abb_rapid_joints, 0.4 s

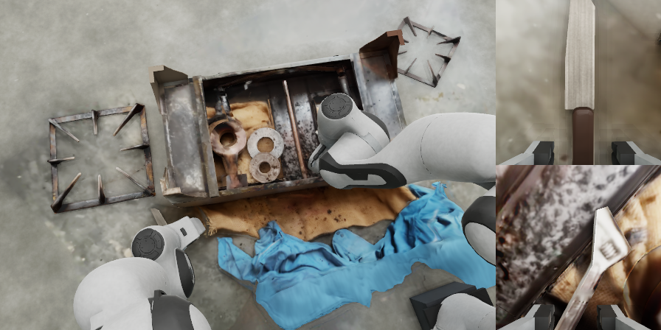R joints 11 48 3 -111 -16 146 40, 536 -175 37, -16 -16 -97, 53 -85 5, 32. L joints 7 42 1 -141 4 182 33, 421 353 23, 0 0 -100, 26 -97 -1, 43. Camera 365 151 1062, 20 -7 -98, -32 -95 0
T_ROB_R: MoveAbsJ [11.3,48.1,2.6,-110.5,-15.6,146.4,40.1], vmax, fine, tool0;
T_ROB_R: g_MoveTo 32.3;
T_ROB_L: MoveAbsJ [7.1,41.8,0.5,-140.9,4.5,182.4,33.2], vmax, fine, tool0;
T_ROB_L: g_MoveTo 42.8;

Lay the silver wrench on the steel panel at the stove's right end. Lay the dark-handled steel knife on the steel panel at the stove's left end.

T_ROB_R: MoveAbsJ [11.4,49.9,2.3,-110.0,-15.8,147.7,40.3], vmax, fine, tool0;
T_ROB_R: g_MoveTo 34.9;
T_ROB_L: MoveAbsJ [7.1,43.6,0.5,-139.8,4.5,183.2,33.2], vmax, fine, tool0;
T_ROB_L: g_MoveTo 42.6;
